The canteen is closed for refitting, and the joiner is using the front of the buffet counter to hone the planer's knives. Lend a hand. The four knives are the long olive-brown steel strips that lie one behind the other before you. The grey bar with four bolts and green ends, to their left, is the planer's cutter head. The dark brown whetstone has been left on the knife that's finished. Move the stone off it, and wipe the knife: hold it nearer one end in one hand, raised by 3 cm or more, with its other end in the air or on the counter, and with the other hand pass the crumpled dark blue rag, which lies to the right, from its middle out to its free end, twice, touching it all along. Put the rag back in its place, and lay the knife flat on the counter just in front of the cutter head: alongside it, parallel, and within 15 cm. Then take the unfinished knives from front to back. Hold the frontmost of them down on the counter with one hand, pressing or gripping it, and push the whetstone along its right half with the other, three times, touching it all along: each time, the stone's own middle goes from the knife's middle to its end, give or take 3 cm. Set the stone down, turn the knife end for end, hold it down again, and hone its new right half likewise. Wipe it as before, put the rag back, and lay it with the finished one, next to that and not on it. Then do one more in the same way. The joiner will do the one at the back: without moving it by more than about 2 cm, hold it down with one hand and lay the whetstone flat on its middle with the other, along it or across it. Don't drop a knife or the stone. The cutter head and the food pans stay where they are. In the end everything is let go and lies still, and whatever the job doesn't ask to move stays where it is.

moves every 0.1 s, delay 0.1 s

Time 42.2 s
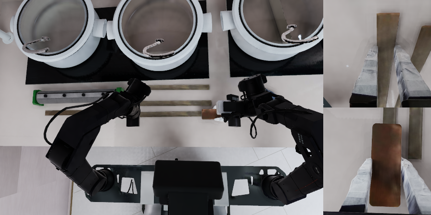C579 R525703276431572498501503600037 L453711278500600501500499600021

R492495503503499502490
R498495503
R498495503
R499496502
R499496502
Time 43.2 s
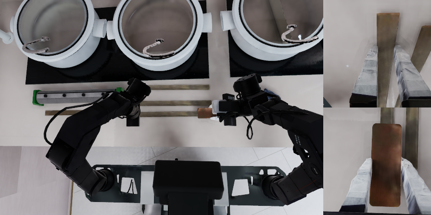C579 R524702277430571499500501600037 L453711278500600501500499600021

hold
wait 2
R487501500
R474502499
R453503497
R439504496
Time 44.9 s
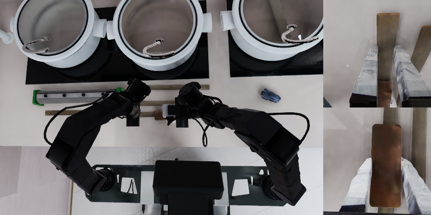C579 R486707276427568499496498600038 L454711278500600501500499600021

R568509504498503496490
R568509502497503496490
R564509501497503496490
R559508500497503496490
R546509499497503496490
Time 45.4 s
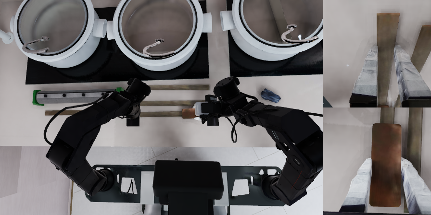C579 R514707277427569499496497600038 L454711278501600501500499600021

R535508499497503497490
R510499498497502497490
R492491497497503497490
R460489497
R434488496
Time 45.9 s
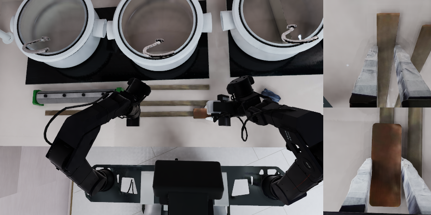C579 R516705277430572500502502600038 L454711278501600501500499600021

R418496497502497501490
R415506497
R436514498
R457517498
R482513501
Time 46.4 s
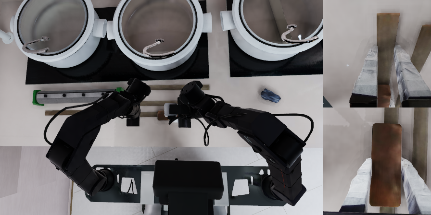C579 R482707276429571499499500600038 L454711278501600501500499600021

R496512501
R515512499
R527511499
R547510500498501497490
R562510502497503496490
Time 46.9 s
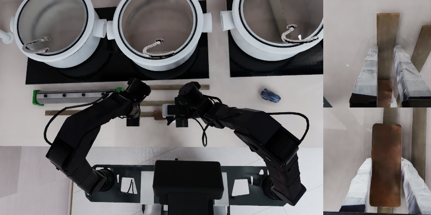C579 R484707276427568499496498600038 L454711278501600501500499600021

R569510503497504496490
R569510502498503496490
R564510501497503496490
R560509500496503496490
R546508499497503496490
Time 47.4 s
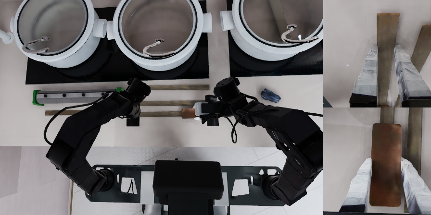C579 R514707277427568499496497600038 L454711278501600501500499600021

R536509499497503496490
R511500497497502497490
R492492497497503497490
R461490497498501497490
R434489496
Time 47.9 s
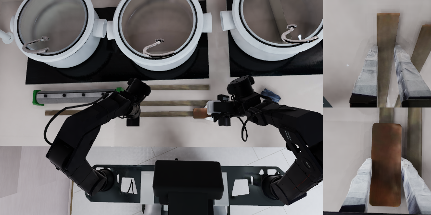C579 R516705277430572500502502600038 L454711278501600501500499600021

R418496497502497501490
R415506497
R436514498
R457517498
R482513501
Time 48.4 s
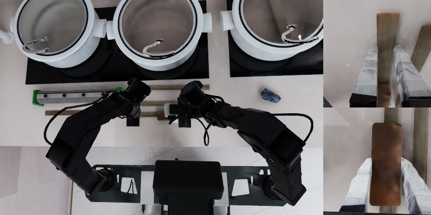C579 R482707276429571499499500600038 L454711278501600501500499600021

R496513501
R515512499
R527511499499501497490
R547511500498502497490
R562511502497502496490
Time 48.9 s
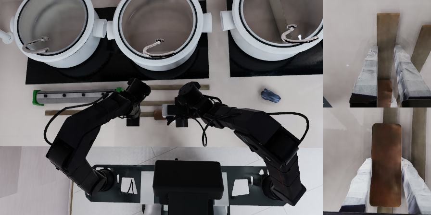C579 R486707276426568499497498600038 L454711278501600501500499600021

R569511503497503495490
R569510502497503495490
R565510500497503496490
R560509500497504496490
R547509499497503497490
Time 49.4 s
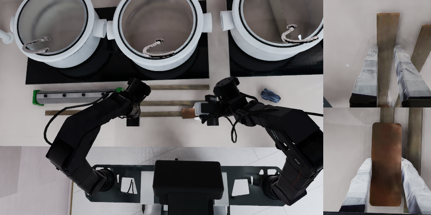C579 R514707277427569500497497600038 L454711278501600501500499600021

R536508498497503497490
R524502498497503497490 L500497500
R518497498497502496490 L500495500
R528493499498502497490 L500492500500500500519
R539490502 L500490501501500500519
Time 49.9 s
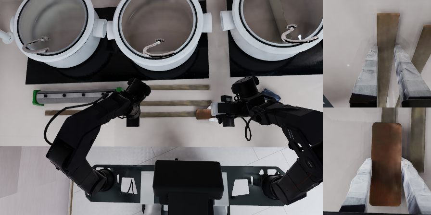C579 R525706276429571498497500600038 L453711276500600499500501600023

R551494505499503499490 L505487503502512499515
R555499505 L510484504502525499500
R544508505498504499490 L517484505502540498500
R530514503498504500490 L522486504502551498500
R515515499 L524491503502556498500
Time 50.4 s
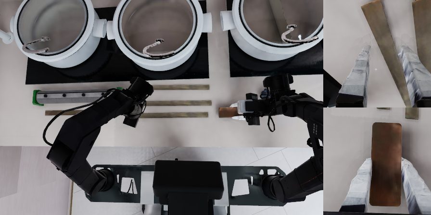C579 R545706278429570500498498600038 L457706277500600499552501585038

R508514498497502499490 L524495502502558499500
R503509497498501499519 L524497502501558499500
R503506498498501499519 L524497502501559499500
R503505497498501499516 L524498502501559499500
R503504497 L524498502501558499500
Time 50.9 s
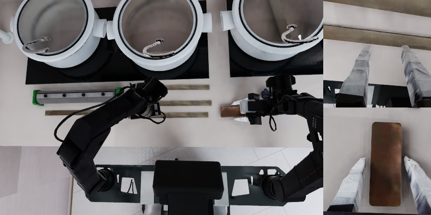C579 R546708278429570500499498600054 L467705277500600500600500503038

R505495497 L524498502501558499500
R507487497 L524498502501558499500
R508480500499501500505 L524497501500558500500
R509478502500501500505 L524497501501558500500
R506487502 L523498502501551499500
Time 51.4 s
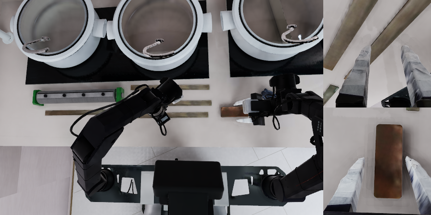C579 R548702277429570499499501600059 L478705277499600500538500408038

R504496502 L520498501500544499500
R503501500 L512498501500524499500
R502501499 L506498501501505499500
R502501499 L502497502
R502502499 L502496501
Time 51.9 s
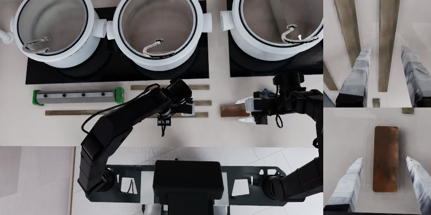C579 R549700278429570500499500600059 L482706277499600499500499400038

R502501500 L502495501
R502501500 L502495501
L502496501
L502498501
L501498501
hold
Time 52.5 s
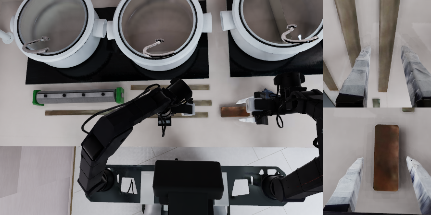C579 R549700277429570500500501600059 L483705277500600500500500400038

hold
L500503499
L500507498
L500513497
L499517496
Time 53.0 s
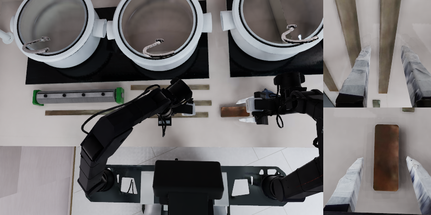C579 R549701277429570500500500600059 L483707277501600501501501400038

L499516497
L498513498
L499509499499501501462
L499505499499501501461
L499503499499500500476
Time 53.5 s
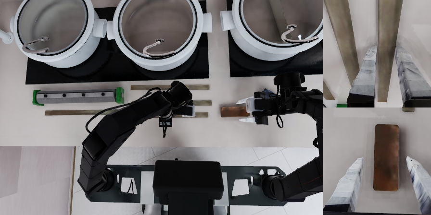C579 R549701277429570500500501600059 L483711277501600501500501400021

L499503499499500500480
L499502500500500500480
L499503500500500501480
L499495499
L499487499
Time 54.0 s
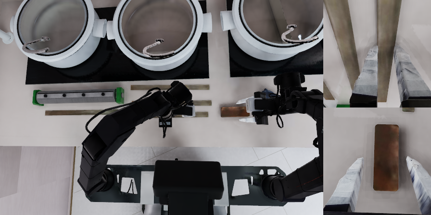C579 R549701277429570500500501600059 L483711277501600501500501400021

L499481500
L501478501
L503483502
L503490501
L501495500
